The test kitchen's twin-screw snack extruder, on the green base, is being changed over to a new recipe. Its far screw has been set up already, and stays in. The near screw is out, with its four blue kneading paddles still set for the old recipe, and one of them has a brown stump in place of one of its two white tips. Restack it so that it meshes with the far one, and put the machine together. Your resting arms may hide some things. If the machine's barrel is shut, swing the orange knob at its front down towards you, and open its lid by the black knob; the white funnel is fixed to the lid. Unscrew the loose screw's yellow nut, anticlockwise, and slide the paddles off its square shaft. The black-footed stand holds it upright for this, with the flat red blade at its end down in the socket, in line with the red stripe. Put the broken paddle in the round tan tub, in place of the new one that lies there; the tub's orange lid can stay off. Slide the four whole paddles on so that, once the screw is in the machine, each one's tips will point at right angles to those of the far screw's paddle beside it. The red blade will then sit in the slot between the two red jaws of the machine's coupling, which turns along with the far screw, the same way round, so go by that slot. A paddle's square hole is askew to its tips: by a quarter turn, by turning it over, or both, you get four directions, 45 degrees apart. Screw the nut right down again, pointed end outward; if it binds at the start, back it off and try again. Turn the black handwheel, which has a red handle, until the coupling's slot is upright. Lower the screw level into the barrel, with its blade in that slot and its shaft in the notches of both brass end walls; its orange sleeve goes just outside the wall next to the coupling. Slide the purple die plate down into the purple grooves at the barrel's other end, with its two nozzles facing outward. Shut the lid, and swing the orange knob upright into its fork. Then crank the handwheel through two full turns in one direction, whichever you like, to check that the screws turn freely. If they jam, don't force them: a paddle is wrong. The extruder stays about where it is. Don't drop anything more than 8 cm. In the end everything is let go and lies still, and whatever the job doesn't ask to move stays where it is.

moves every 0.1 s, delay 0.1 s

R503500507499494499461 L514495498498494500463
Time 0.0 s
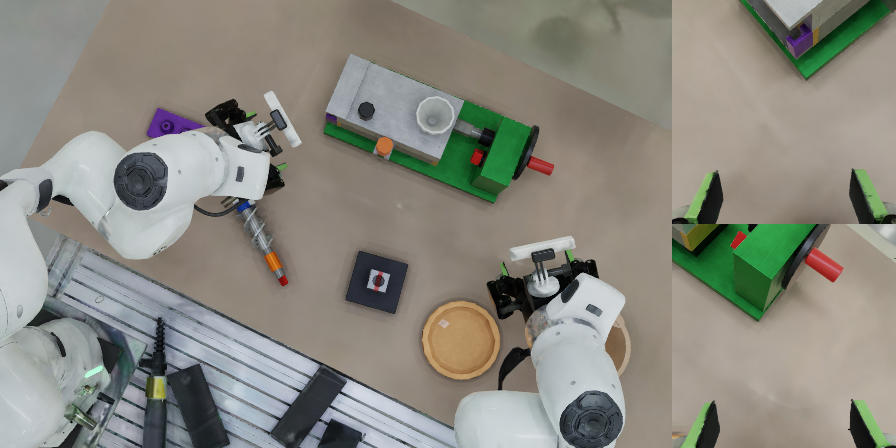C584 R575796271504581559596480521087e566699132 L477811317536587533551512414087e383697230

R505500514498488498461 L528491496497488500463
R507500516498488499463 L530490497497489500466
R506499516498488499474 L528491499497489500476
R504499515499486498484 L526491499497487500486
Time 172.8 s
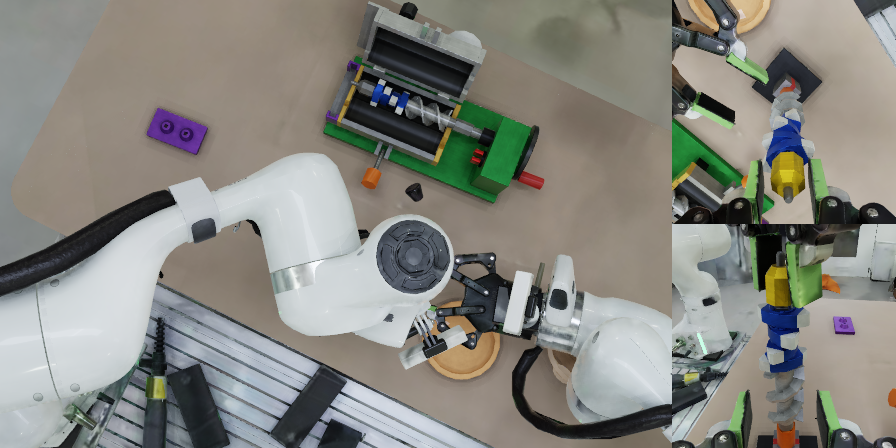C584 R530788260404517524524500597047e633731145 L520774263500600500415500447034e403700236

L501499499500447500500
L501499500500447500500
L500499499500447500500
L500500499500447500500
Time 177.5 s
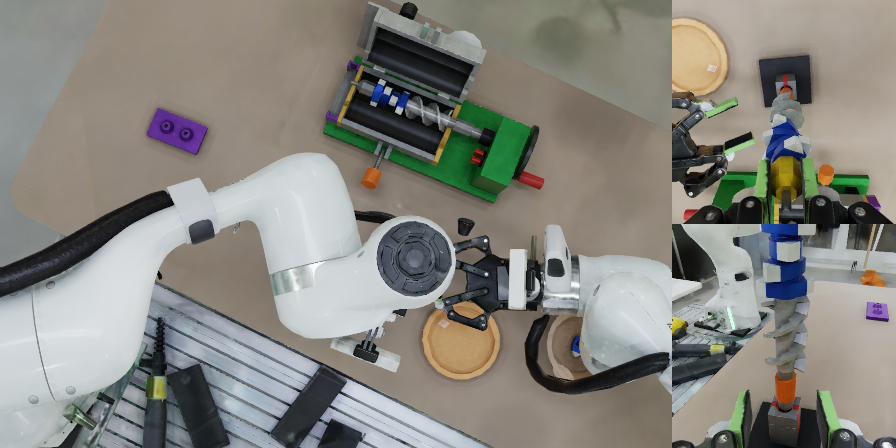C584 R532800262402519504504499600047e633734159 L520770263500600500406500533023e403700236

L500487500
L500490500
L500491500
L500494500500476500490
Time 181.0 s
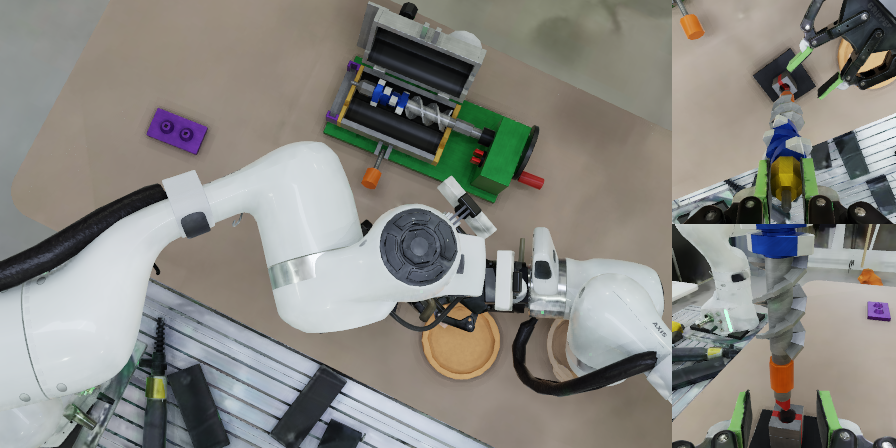C584 R527802262402519506507501600047e633735161 L520764263500600500565500424023e404700236

R489500501500502501500
R486502499
R488502499500502500500
R492500500
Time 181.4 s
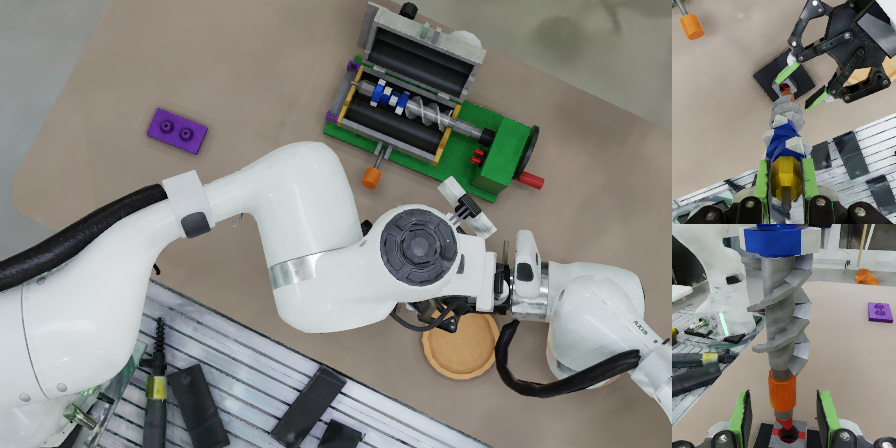C584 R522803262402518508508502600047e633736163 L520764263500600500565500424023e404700236

R494499501
R493499500
R492500501
R492500501
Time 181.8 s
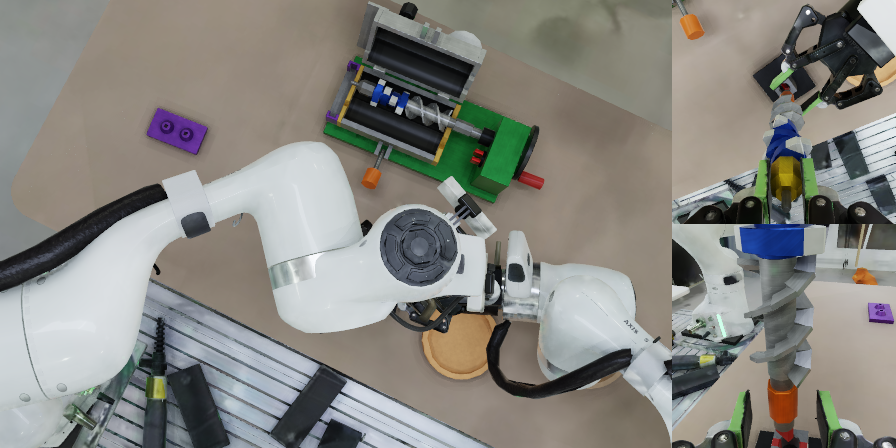C584 R519803263402519509509502600047e633736165 L520764263500600500565500424023e404700236

R495500501
R498500500500500501460
R500500500500500501460
R500499500500500501460
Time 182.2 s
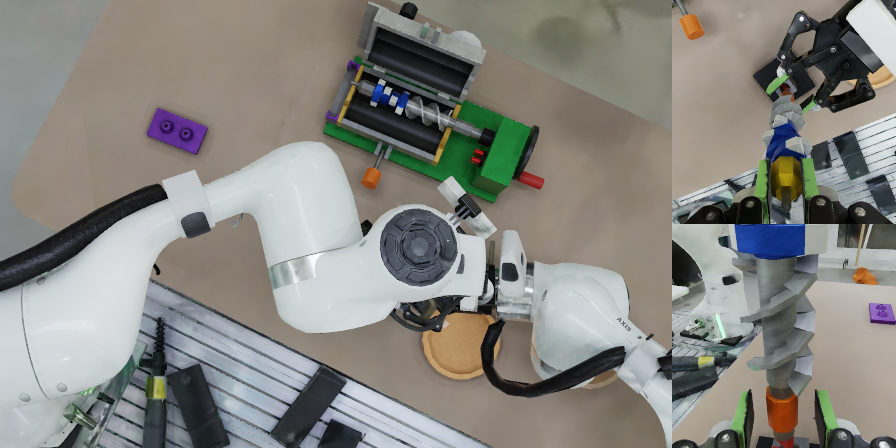C584 R518804263402519509509502600039e633737166 L520764263500600500565500424023e404700236

R500498500500500501467
R500498500500500501477
R500499500500500501480
R500499500500500500480
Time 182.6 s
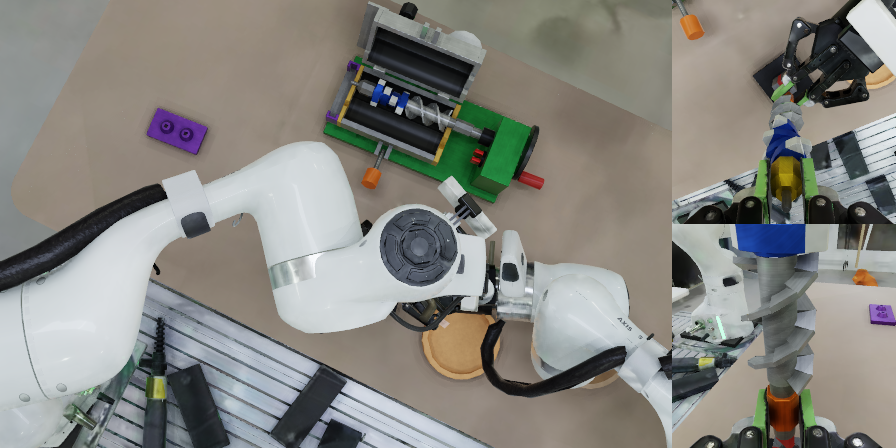C584 R518804263402518509509502600021e633737166 L520764263500600500565500424023e404700236

R500499500500500500480
hold
L499500500500500500521
L499500500500500500521
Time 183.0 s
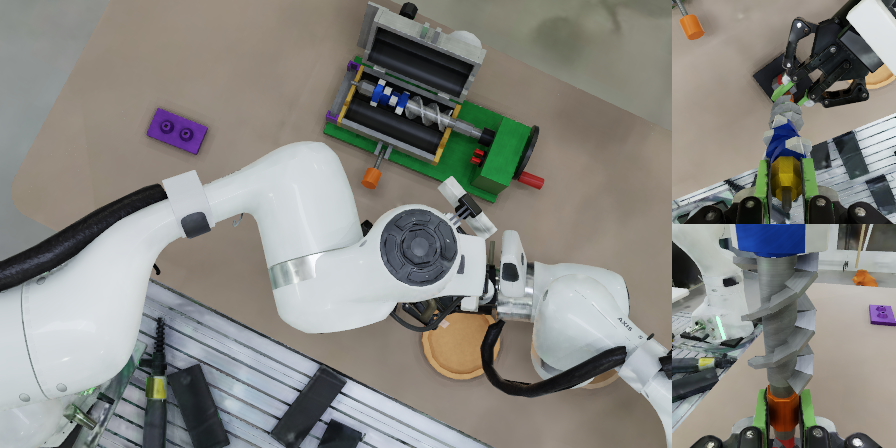C584 R518804263402518509509502600021e633738166 L520764263500600500565500424023e404700236

L499500500500500500521
L500500500501500500514
L500485500
L500470500
